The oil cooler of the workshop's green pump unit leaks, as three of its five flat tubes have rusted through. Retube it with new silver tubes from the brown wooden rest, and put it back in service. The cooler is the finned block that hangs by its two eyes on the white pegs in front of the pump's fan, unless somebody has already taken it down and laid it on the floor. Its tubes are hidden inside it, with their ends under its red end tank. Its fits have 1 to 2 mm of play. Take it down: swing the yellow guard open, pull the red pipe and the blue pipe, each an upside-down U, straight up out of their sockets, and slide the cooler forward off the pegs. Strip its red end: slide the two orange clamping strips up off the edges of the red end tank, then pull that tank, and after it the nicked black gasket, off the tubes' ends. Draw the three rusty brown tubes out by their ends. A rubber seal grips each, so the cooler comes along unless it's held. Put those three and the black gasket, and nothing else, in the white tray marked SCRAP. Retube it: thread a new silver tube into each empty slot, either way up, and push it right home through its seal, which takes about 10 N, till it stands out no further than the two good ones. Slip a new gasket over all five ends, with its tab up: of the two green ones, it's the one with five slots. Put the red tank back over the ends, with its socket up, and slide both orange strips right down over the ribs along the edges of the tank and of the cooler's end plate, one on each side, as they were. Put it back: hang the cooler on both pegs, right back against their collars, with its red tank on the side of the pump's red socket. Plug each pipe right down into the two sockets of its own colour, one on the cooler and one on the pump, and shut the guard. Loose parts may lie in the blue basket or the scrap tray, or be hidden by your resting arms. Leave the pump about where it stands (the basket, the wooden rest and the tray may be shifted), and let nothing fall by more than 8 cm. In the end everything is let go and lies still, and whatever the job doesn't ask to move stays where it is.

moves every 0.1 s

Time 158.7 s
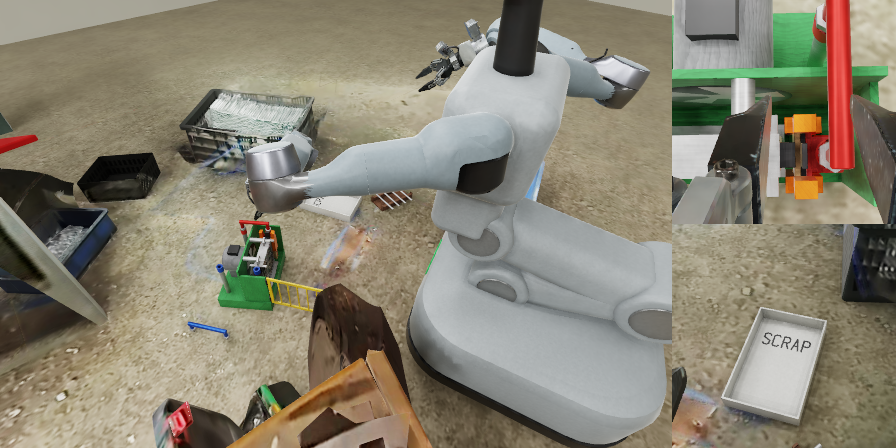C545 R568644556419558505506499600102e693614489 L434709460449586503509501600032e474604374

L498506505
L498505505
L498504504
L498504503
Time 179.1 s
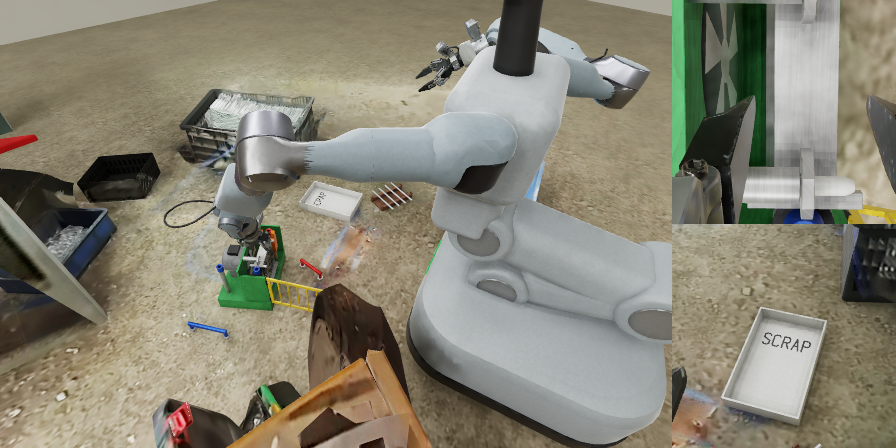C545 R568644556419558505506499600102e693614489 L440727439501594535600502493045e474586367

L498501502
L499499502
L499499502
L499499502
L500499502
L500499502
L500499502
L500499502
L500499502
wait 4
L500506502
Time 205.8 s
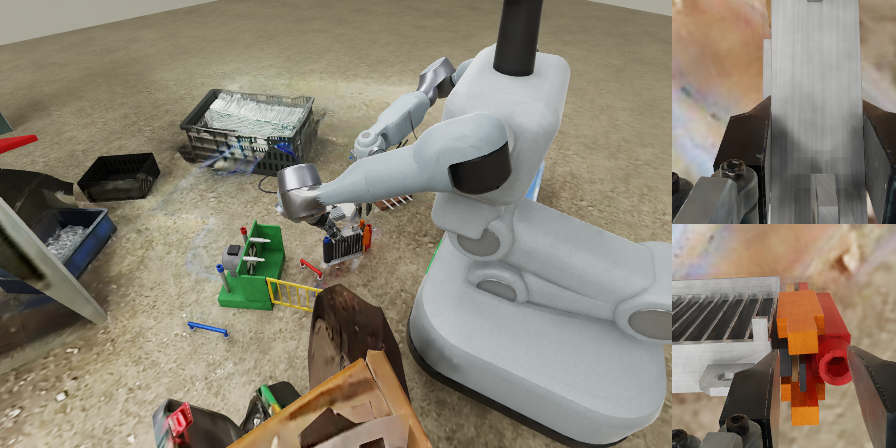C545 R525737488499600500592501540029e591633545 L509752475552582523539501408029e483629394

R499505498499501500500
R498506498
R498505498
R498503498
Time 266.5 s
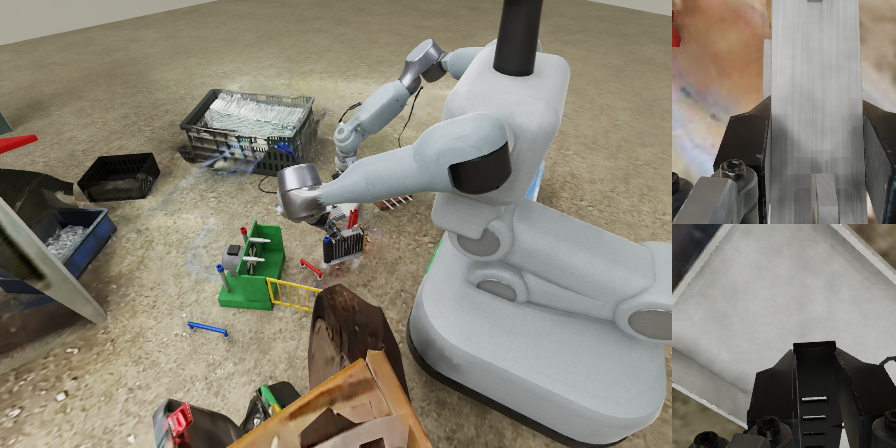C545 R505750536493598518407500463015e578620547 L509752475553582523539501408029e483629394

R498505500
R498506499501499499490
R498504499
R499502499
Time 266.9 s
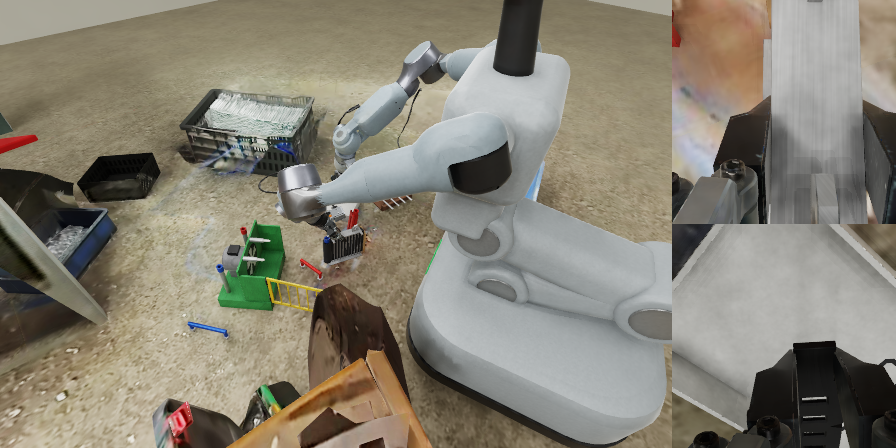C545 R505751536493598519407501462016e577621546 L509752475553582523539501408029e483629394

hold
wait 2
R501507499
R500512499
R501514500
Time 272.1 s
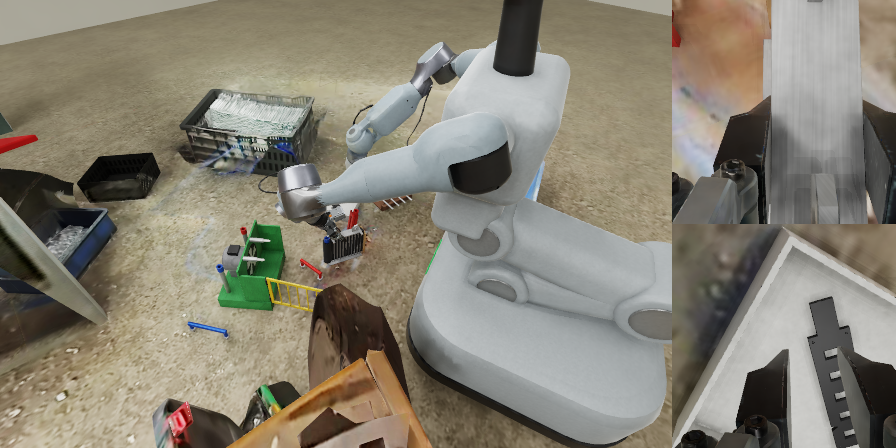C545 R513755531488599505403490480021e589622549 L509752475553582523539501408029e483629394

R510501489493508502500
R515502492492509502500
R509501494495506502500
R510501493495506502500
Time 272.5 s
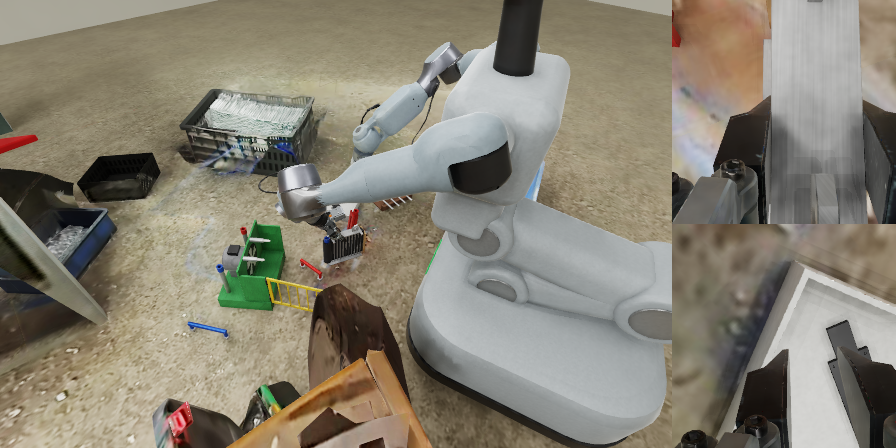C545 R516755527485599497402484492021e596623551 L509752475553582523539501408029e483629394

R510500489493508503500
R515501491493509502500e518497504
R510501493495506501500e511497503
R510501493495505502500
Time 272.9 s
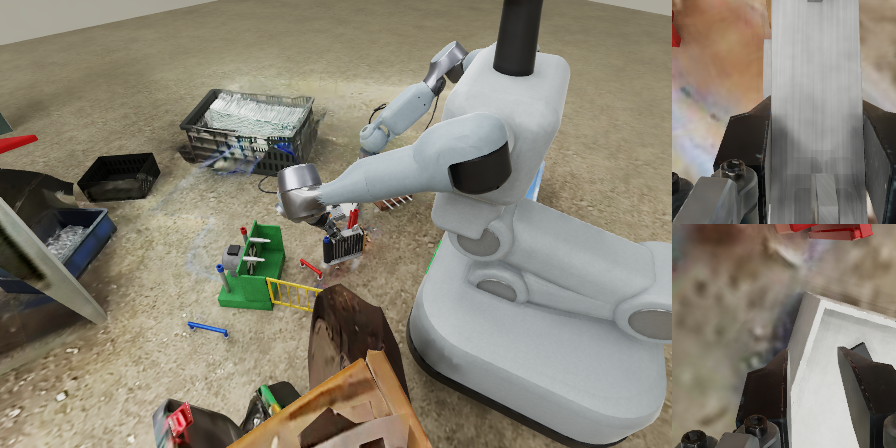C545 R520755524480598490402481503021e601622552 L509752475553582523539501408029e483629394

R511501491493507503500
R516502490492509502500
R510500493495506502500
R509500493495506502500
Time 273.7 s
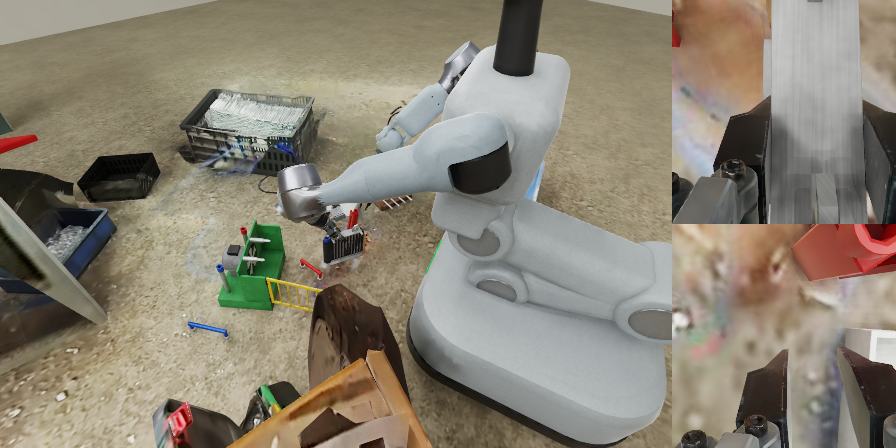C545 R527756517470593479406476526021e614623552 L509752475553582523539501408029e483629394

R507499489493508503500
R513501489492509502500
R512501488492509503500
R509501488492510503500
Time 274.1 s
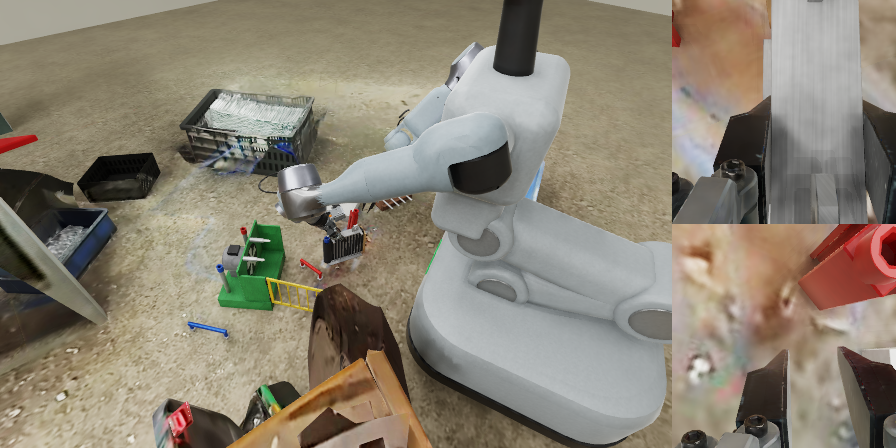C545 R530756513463589473412476540021e619623552 L509752475553582523539501408029e483629394

R511502488492509502500
R509501487492509503500
R509500487492510503500
R510501487492508503500
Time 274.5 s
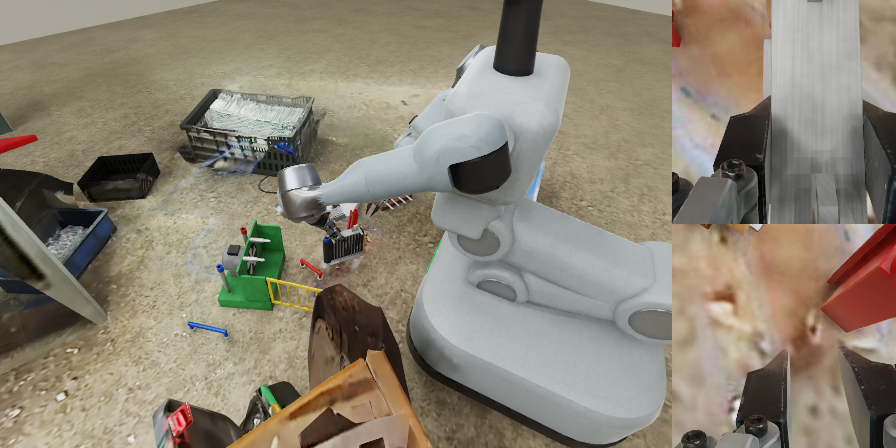C545 R532756509456584469418477553021e623624551 L509752475553582523539501408029e483629394

R508501487492508503500
R507501488492510503500
R507501490493509502500
R507501488492509502500
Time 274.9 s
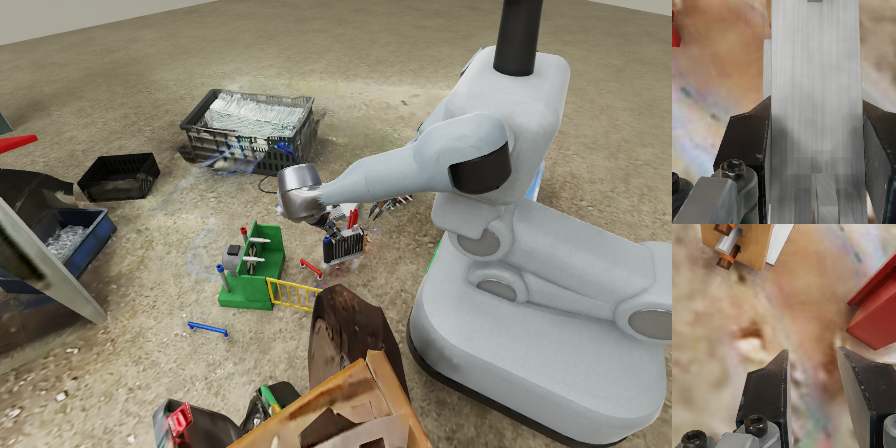C545 R534756503447578466428480567021e627626549 L509752475553582523539501408029e483629394

R504500486491510503500
R506502487492509502500
R505502488493508502500
R502501488494508503500
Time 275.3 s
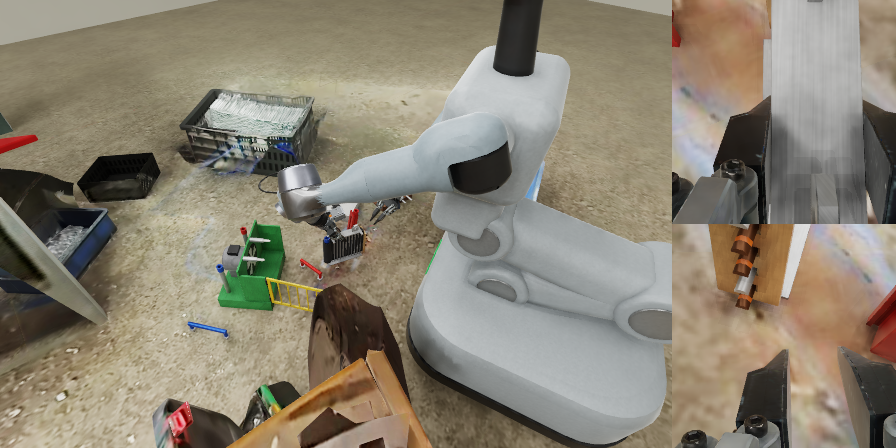C545 R535756498439571465438485577021e629628548 L509752475553582523539501408029e483629394

R503502488494507502500
R503502490494506502500
R501501493495506502500
R501502493496505501500
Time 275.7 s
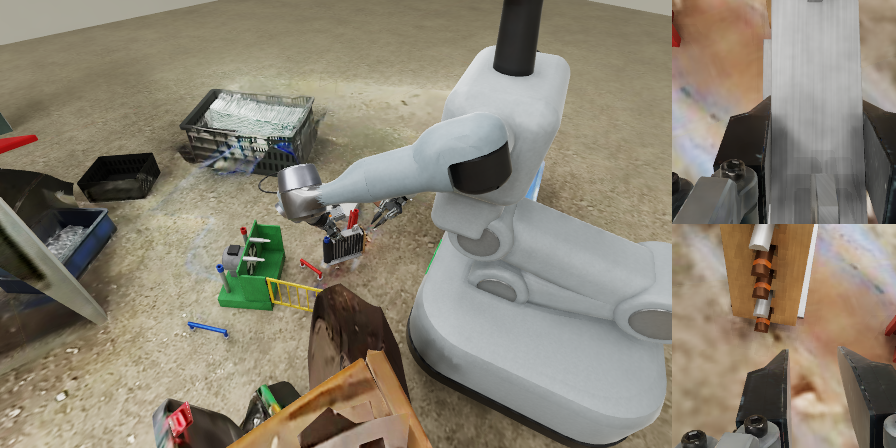C545 R536756494434567465445489583021e630631546 L509752475553582523539501408029e483629394

R501501492496505501500
R500501493496505501500
R501501493496504501500
R500500494497504501500
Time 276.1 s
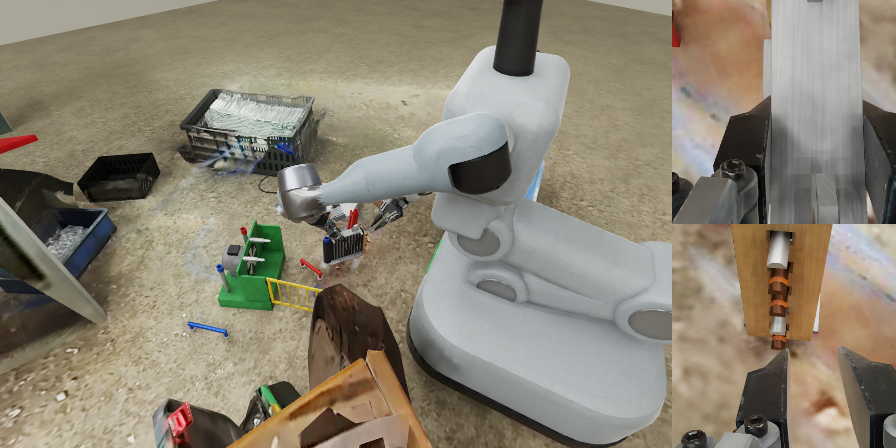C545 R535756491431564465450493586021e631633545 L509752475553582523539501408029e483629394

R501501497498503501500
R501501495498502501500
R500501496498503500500
R500500495497503500500
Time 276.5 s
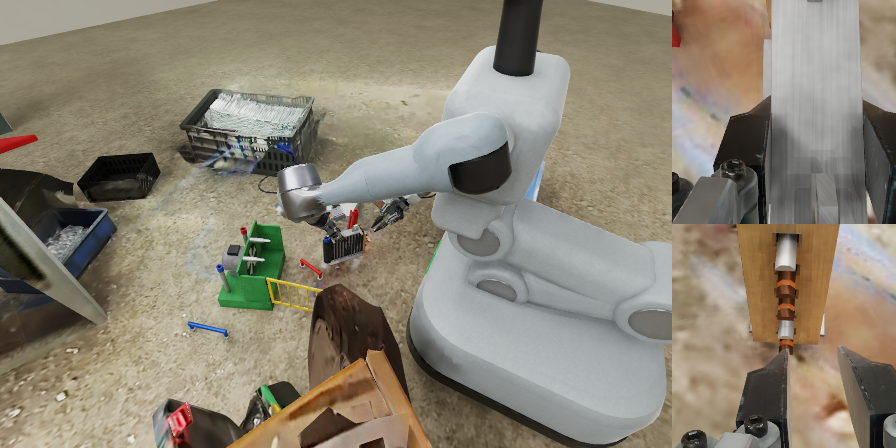C545 R535756490429562467454495588021e631634544 L509752475553582523539501408029e483629394

R500500495497503501500
R500500494497503501500
R501501495497503501500
R500501496497503501500
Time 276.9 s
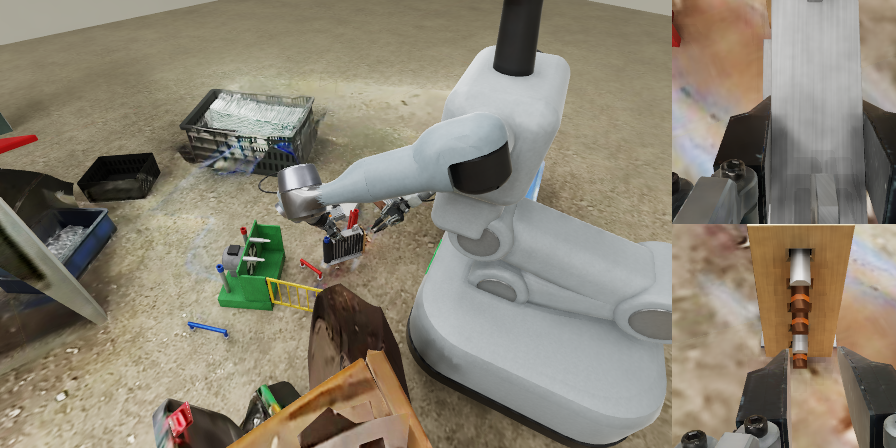C545 R535756487426559467457498590021e631636543 L509752475553582523539501408029e483629394

R500502496498504501500
R500501496498504501500
R501500495497502500500e497502500
hold
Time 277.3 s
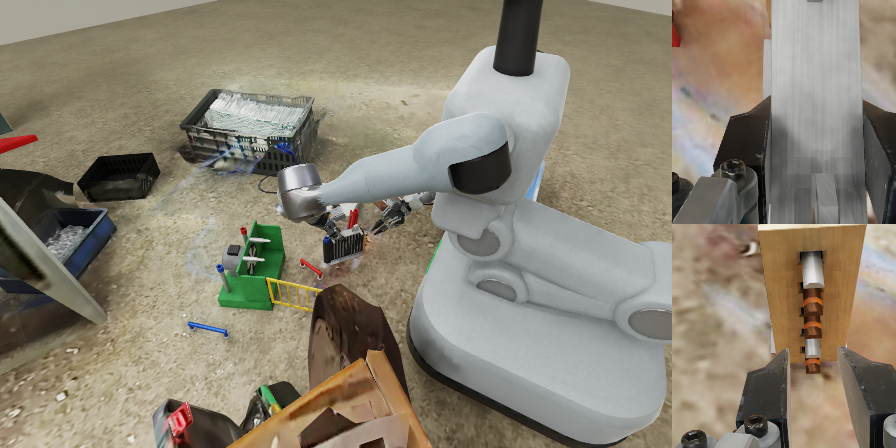C545 R535756485425557468461500592021e631637542 L509752475553582523539501408029e483629394

hold
hold
hold
R495502498
R489503496
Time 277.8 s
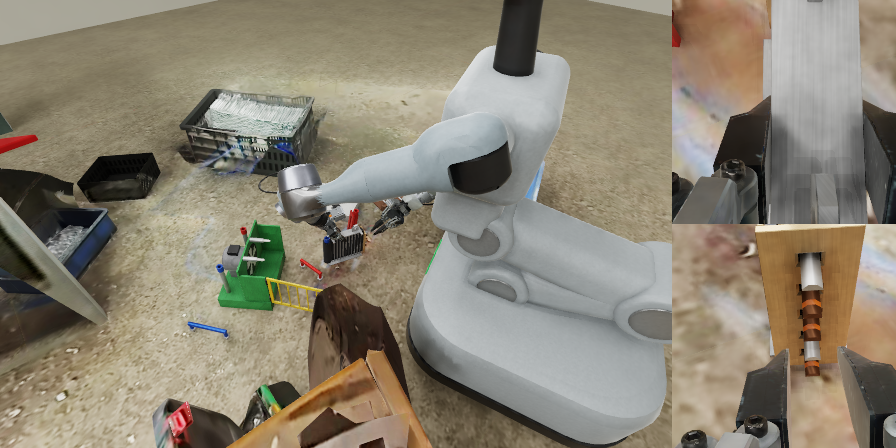C545 R534757485425557468461500592021e630638542 L509752475553582523539501408029e483629394

R486503495500501500500
R486502497
R486503497
R485503497
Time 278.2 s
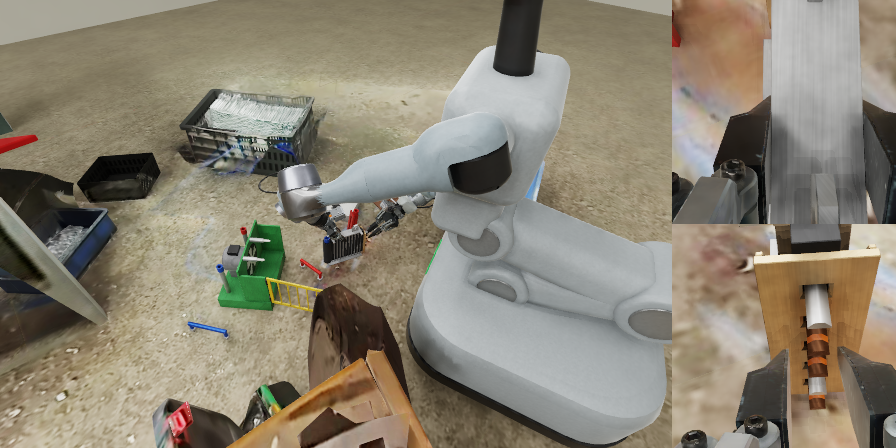C545 R529758483424557468461501592021e627641541 L509752475553582523539501408029e483629394

R488503497
R494502499500501500480
R499501501501501500480
R500500502501500500489
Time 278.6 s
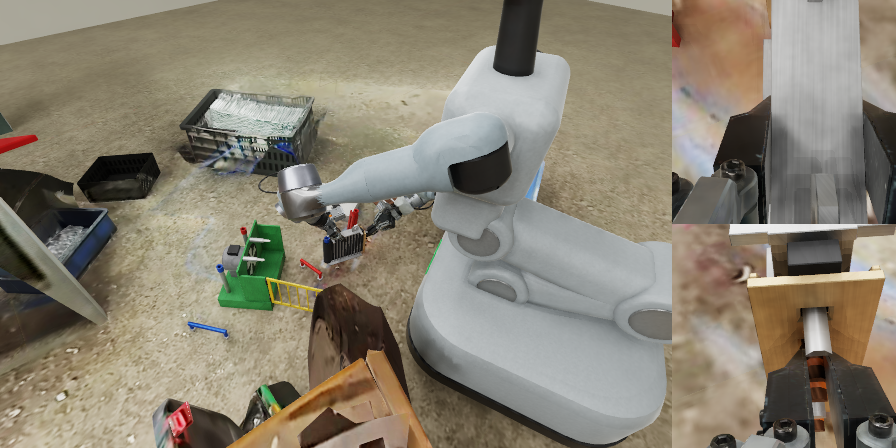C545 R526758482424557469462500592008e626642540 L509752475553582523539501408029e483629394

R500501501500500500493
R500501501500500499493
R501500501500500499493
R506500503
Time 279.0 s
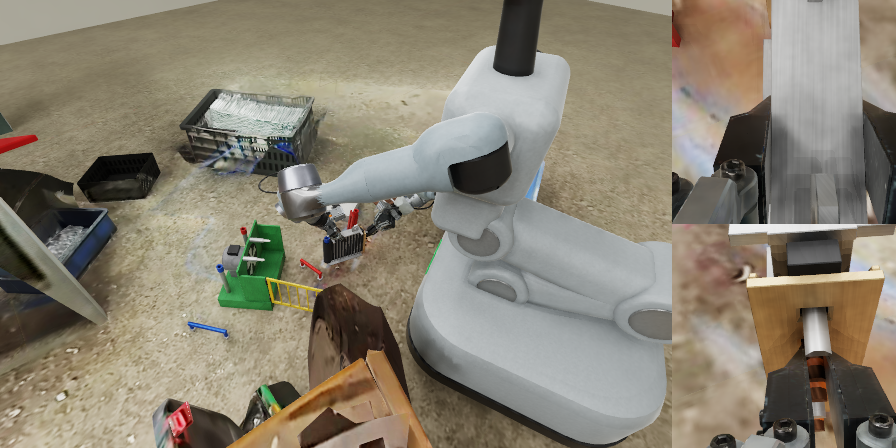C545 R526758482424557469462500592008e626642540 L509752475553582523539501408029e483629394

R512501505
R514501506
R516502506
R517502506
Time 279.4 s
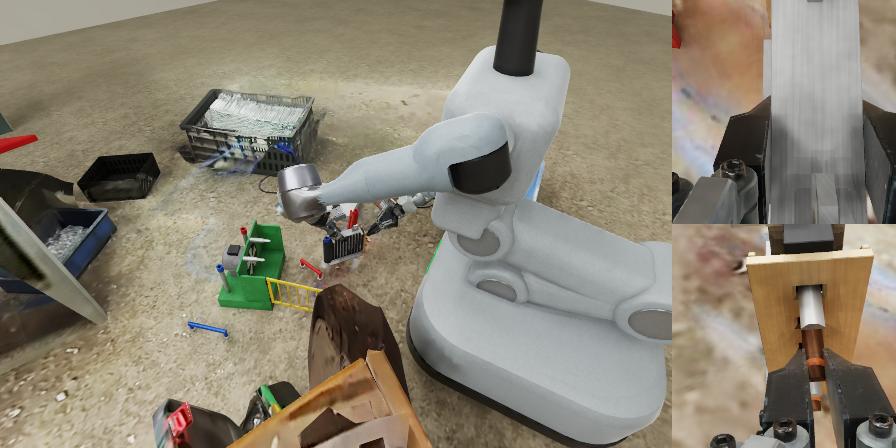C545 R530758484424557469462500592008e628641541 L510752475553582523539501408029e483629394

R519502507
R518502506 L498501499
R516501505 L498501499
R516501505
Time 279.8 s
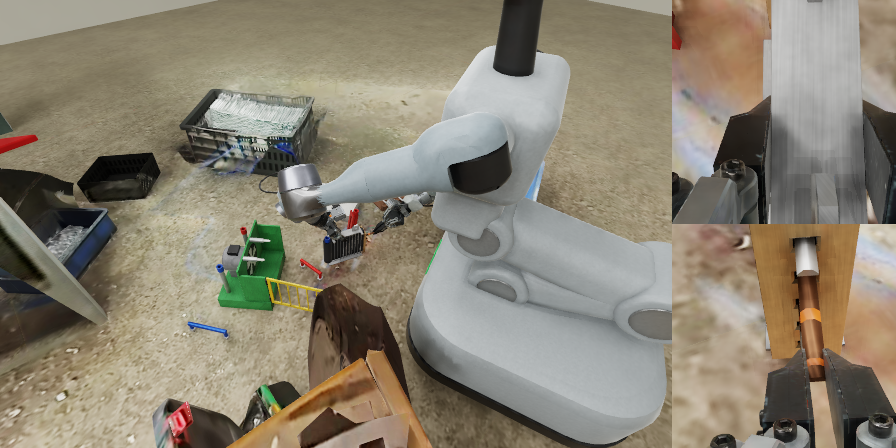C545 R536758486424557469462500592008e631638542 L510752475553582523539501408029e483629394

R516501505
R516501505
R517501506
R517501506
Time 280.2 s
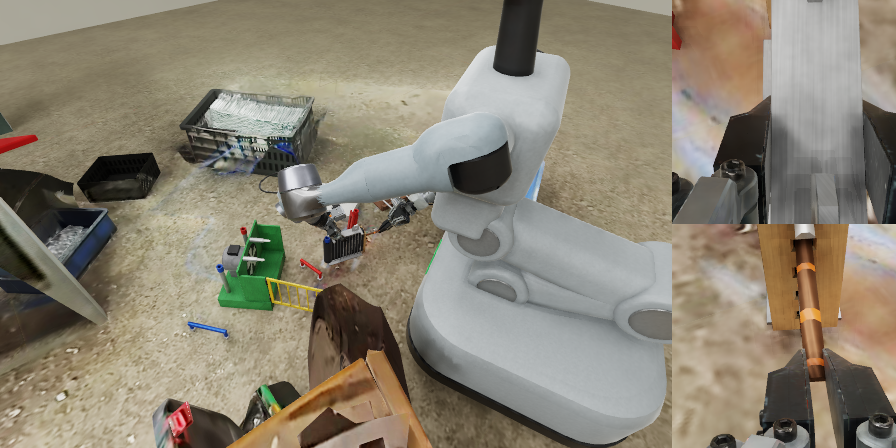C545 R541758488424557469462500592008e633636542 L510752475553582523539501408029e483629394

R517501506
R516501505
R516501506
R516501506
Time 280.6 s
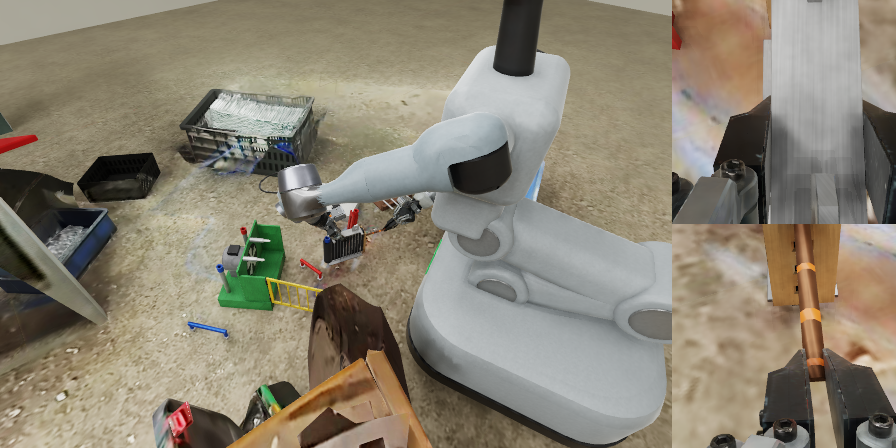C545 R546758491424557469462500592008e635634543 L510752475553582523539501408029e483629394

R517502506
R517502506
R517502507
R517501506
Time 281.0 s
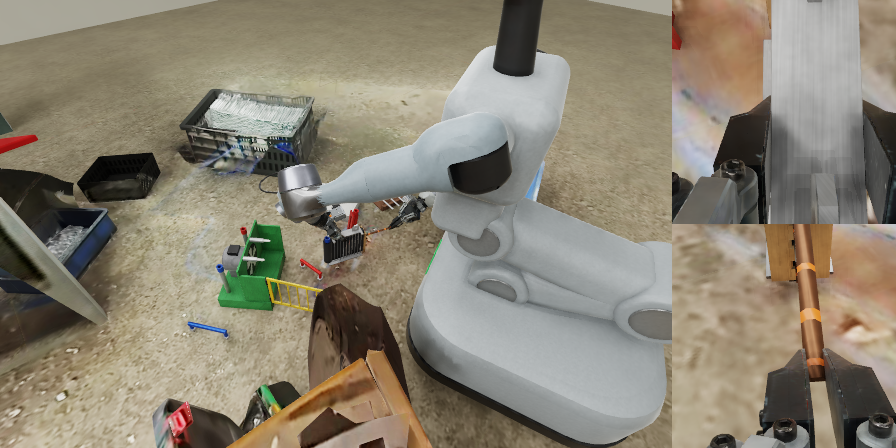C545 R552758493424557469462500592008e637633543 L510752475553582523539501408029e483629394

R517501505e511496498
R516501506e511497497
R510501504
R508499504
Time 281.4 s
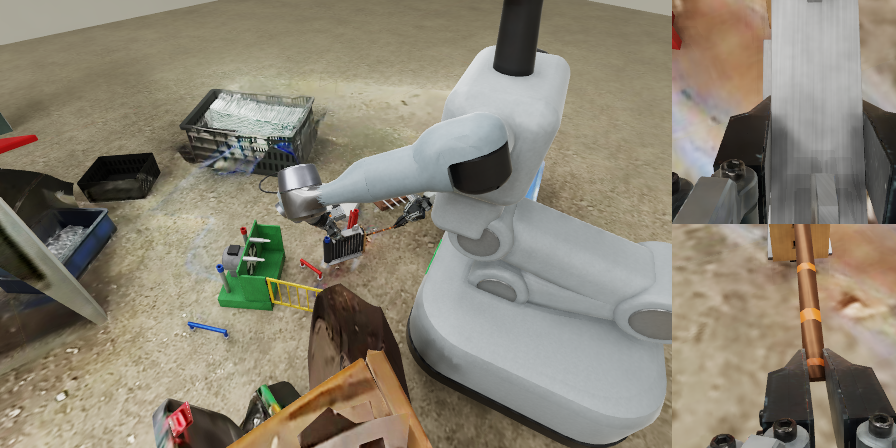C545 R556758494424557469462500593008e640632543 L510752475553582523539501408029e483629394

R509497504
R510496504
R509496501
R509496500
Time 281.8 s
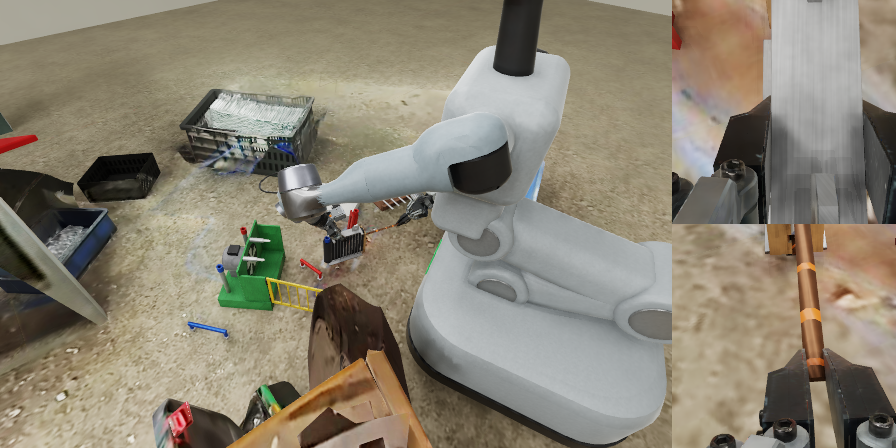C545 R559757496424557469462500593008e642629543 L510752475553582523539501408029e483629394

R508497501
R507497501e509497497
R507497501e510497497
R506497501
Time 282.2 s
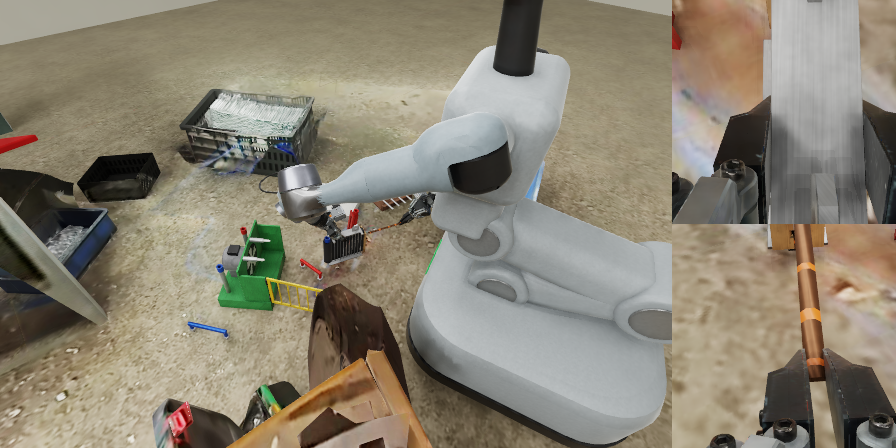C545 R561756497424557469462500593008e644628543 L510752475553582523539501408029e483629394

R505497501
R505497501
R505497502
R505497501
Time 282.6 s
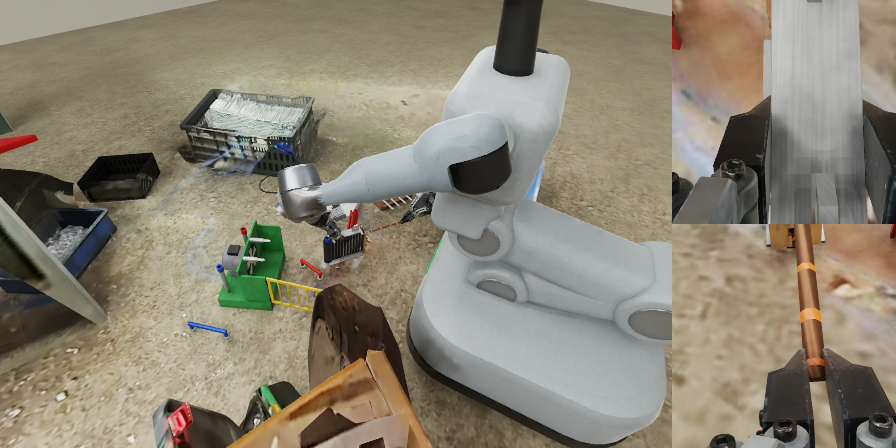C545 R563755497424558469462500593008e645627543 L510752475553582523539501408029e483629394

R506497500
R506497500
R506498501e508497497
R506498501e508498497
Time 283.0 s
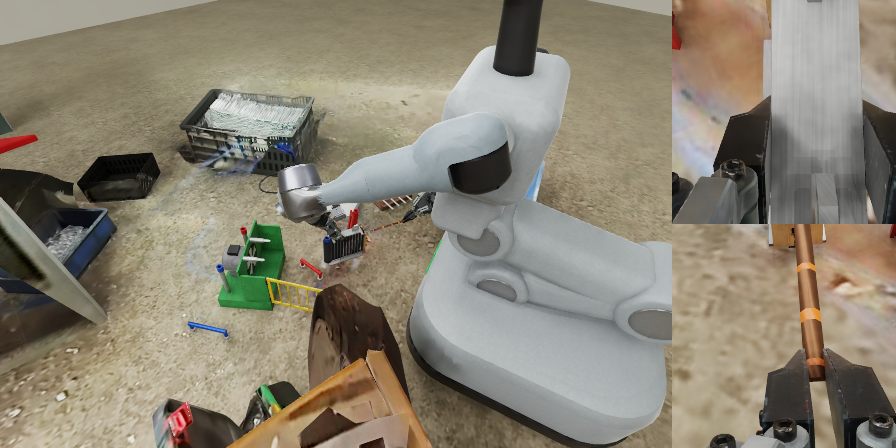C545 R564754498424557469462500592008e646626543 L510752475553582523539501408029e483629394

R505498501
R502498501
hold
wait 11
R499500506500501500493
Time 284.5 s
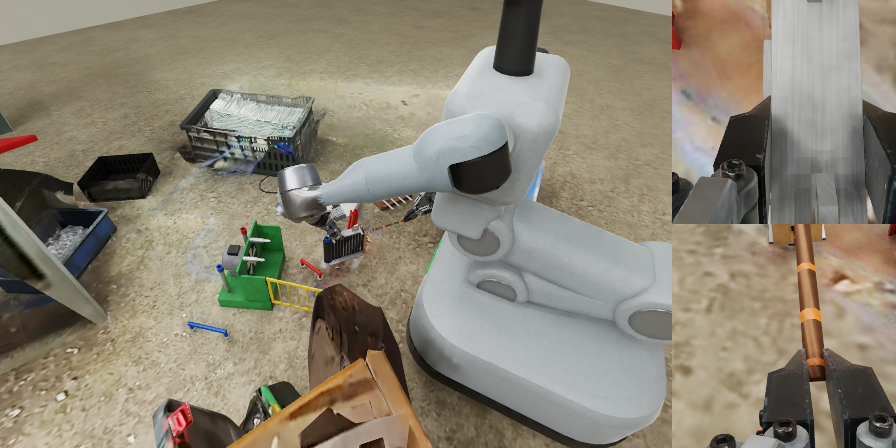C545 R566754498424558469462500592008e647625543 L510752475553582523539501408029e483629394

R498501512500502500493
R496501516500503500493
R495500518501503499493
R495500518501503499493
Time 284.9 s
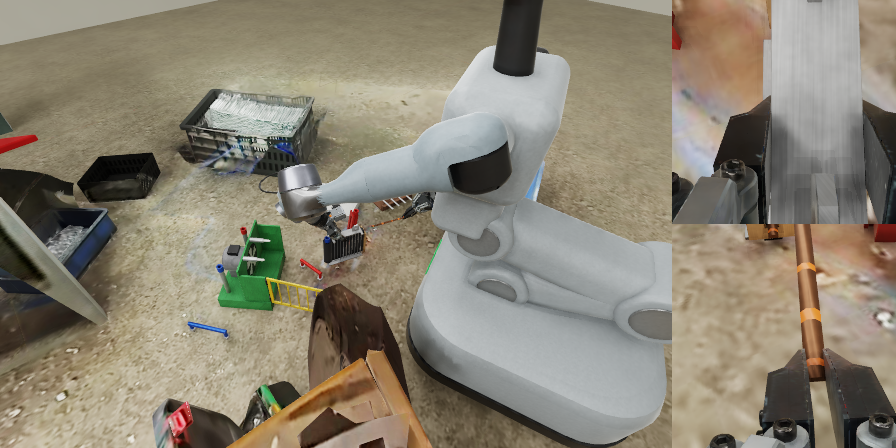C545 R565754503424558471465501594008e647624543 L510752475553582523539501408029e483629394

R495500517501503500493
R495500516500503500493
R495500513
R494500514501503500493e505500497
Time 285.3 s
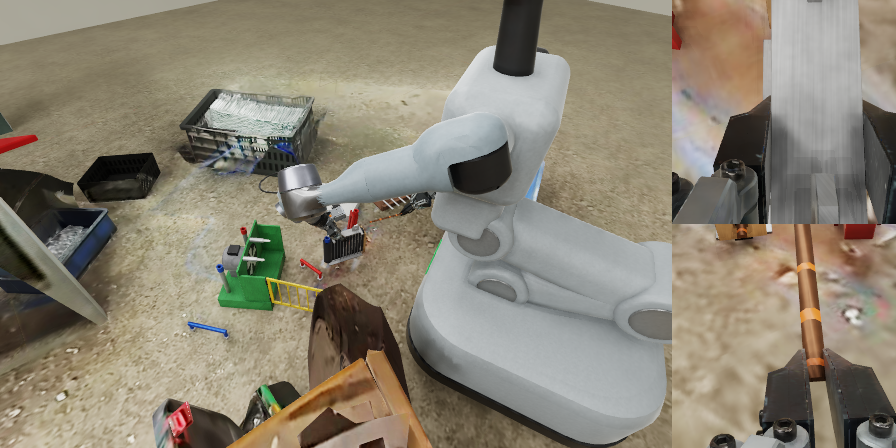C545 R564754508424559474468501595008e647624543 L510752475553582523539501408029e483629394

R494500515501503500493e506500497
R495501515500503499493
R495501516500503499493
R495501517501503499493
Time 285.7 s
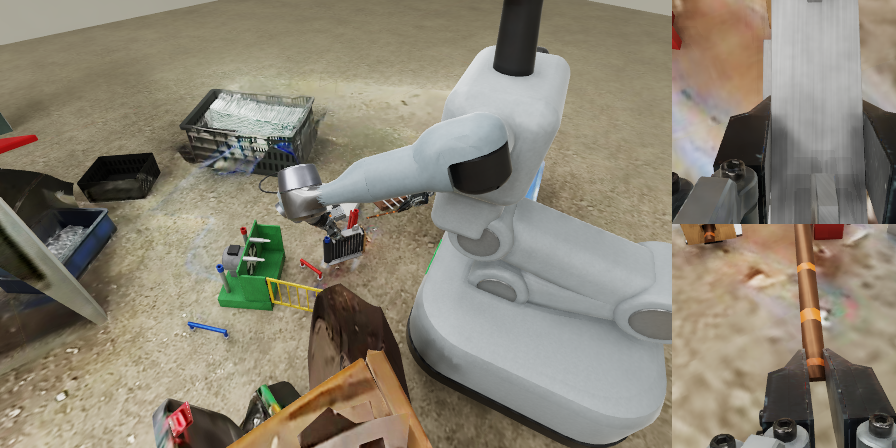C545 R562754513423560476472501596008e648623543 L510752475553582523539501408029e483629394

R494500518501503500493
R494500518500503500493
R495500514
R493500514501503500493
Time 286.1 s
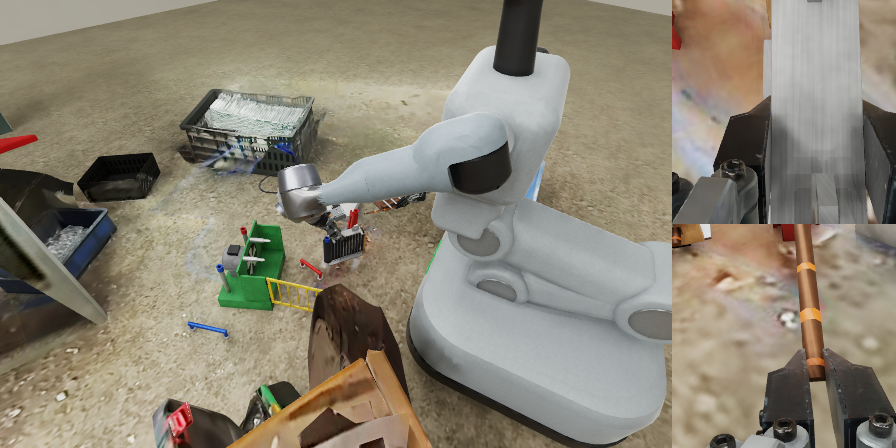C545 R560754519423561479475501597008e648623543 L510752475553582523539501408029e483629394

R492501515501504499493
R490500516501504499493
R490499515e503502498
R491500515500503500493e503503497
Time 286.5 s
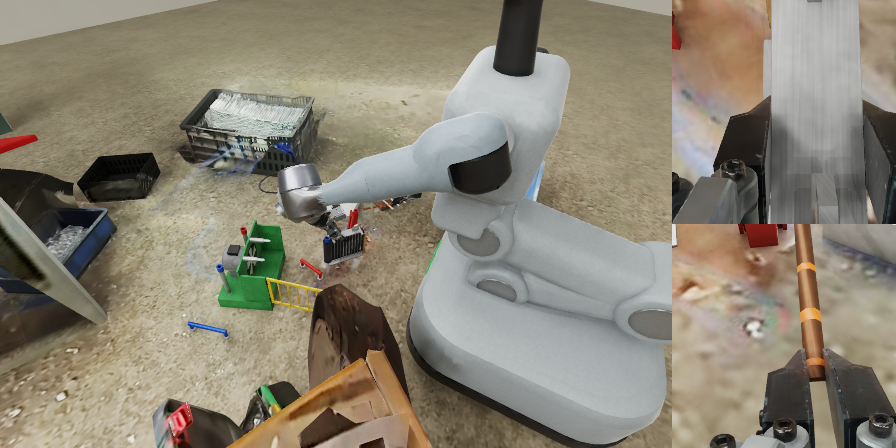C545 R556754525423562483479501598008e648623543 L510752475553582523539501408029e483629394

R492501516500504499493
R492502513500503499493
R492500511
R491500510500502500493
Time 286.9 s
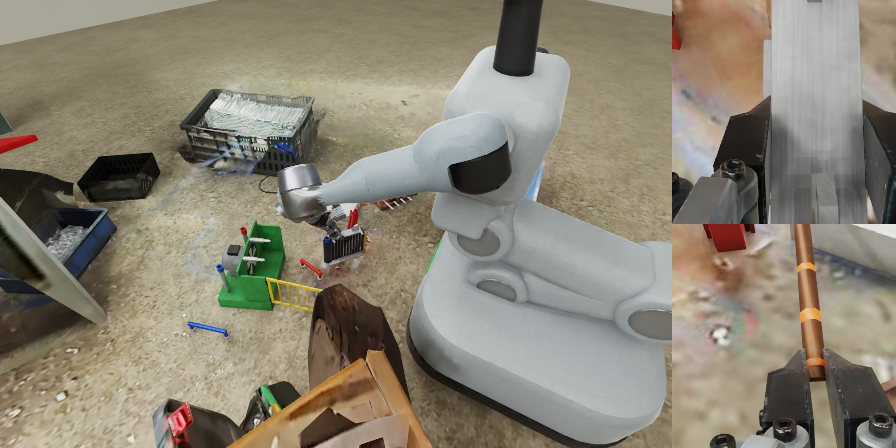C545 R554755529423563486483501599008e648624543 L510752475553582523539501408029e483629394

R489501510500503500493
R486500512500504500493
R486500512500504500493
R486500512501503500493
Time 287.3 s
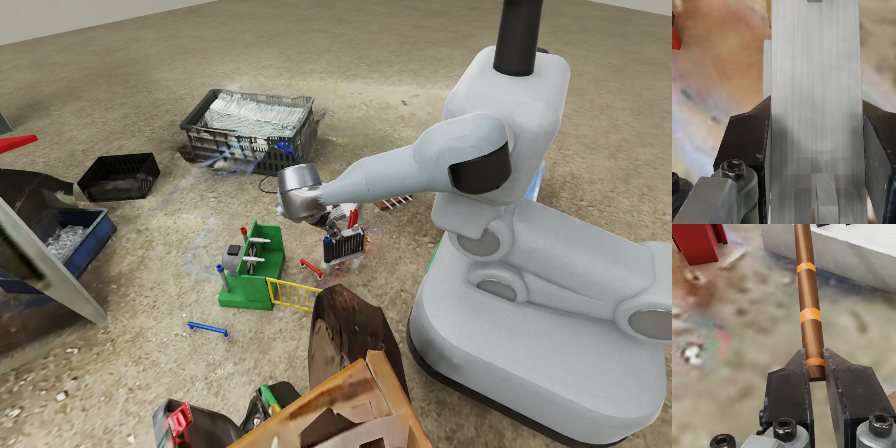C545 R551755533423563489487502599008e647625543 L510752475553582523539501408029e483629394

R487500512501503499493
R487500512500503499493
R488499509
R488500507500502501493
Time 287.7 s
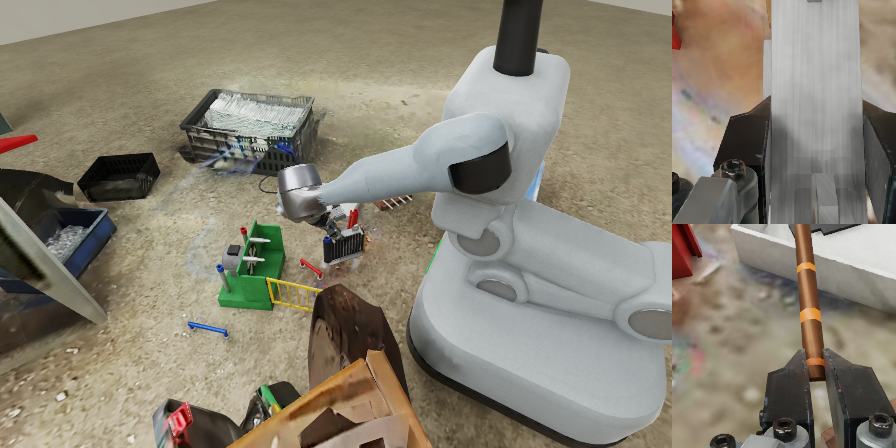C545 R546755537424564491490501599008e646626543 L510752475553582523539501408029e483629394

R487501508500503500493
R485500509501504499493
R483499510501504500493
R483499507500503500493
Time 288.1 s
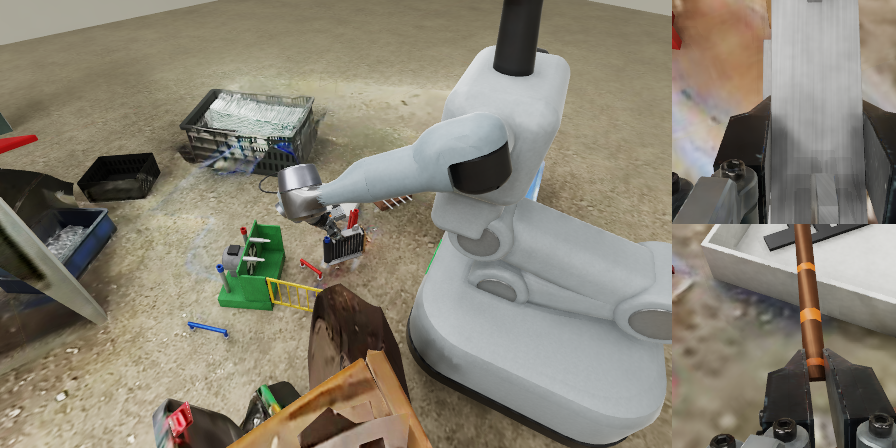C545 R541756539424565495494501600008e644627543 L510752475553582523539501408029e483629394

R484500507500503500493
R484499510500503500493
R487500507
R487499506500503500493
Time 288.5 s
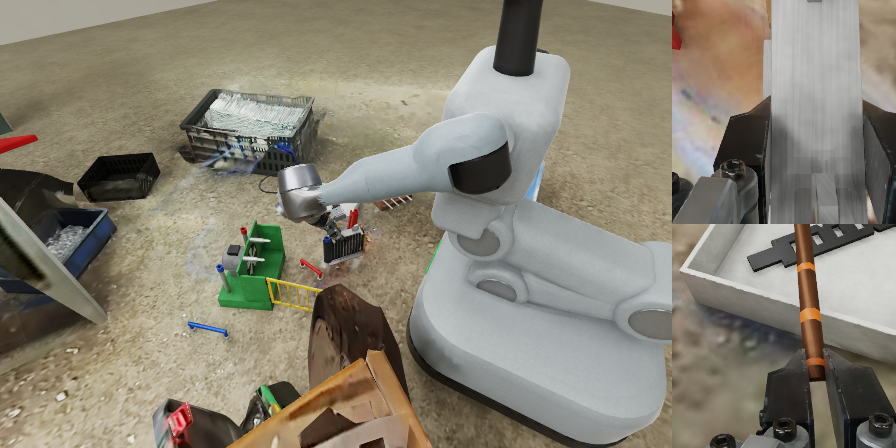C545 R537756542425566497497501600008e643629543 L510752475553582523539501408029e483629394

R486500505500504500493
R482499503500503500493
R481499502500503500493
R482499504500503500493
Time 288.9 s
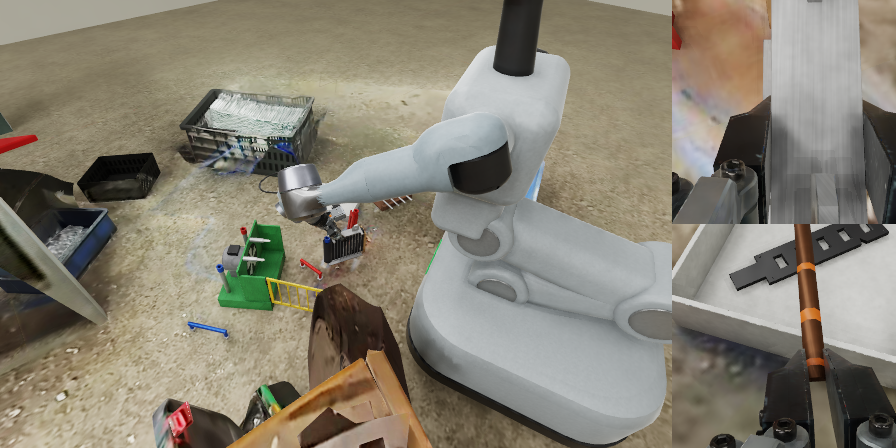C545 R531756543426567501502501600008e640632542 L510752475553582523539501408029e483629394

R482499503500503500493
R482499505500503500493
R486499504
R487500504501503500493
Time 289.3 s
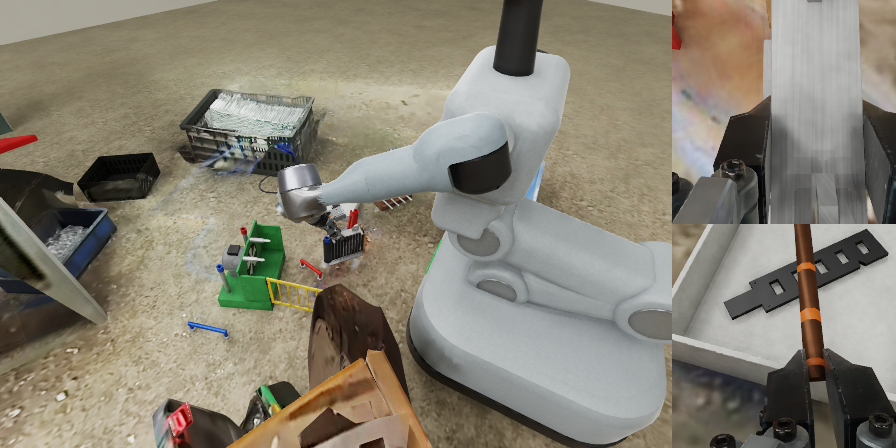C545 R526756544426567503505501600008e638634542 L510752475553582523539501408029e483629394

R486503504501504499493
R482502502500503500493
R482502503500503500493
R484502505500503500493
